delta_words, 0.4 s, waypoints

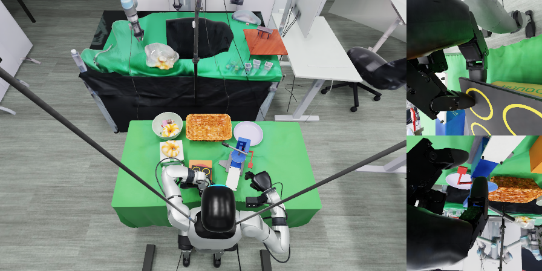R 241 1054 379, -26 91 34, -55 -42 72, 27, tips -3 70 125, 2 104 125, -40 49 63. L 25 1148 409, 11 57 81, 7 -82 57, 11, tips -12 -77 121, -9 -96 119, -51 -47 58. Camera 1265, 1 85 53, 100 -1 0

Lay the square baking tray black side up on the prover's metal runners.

R right 0 ccw 1 tipright 1 open 6t500500500i500498500 L left 1 up 62 away 7 tipnear 3 ccw 6 tipright 2 close 11t500499500i501503499
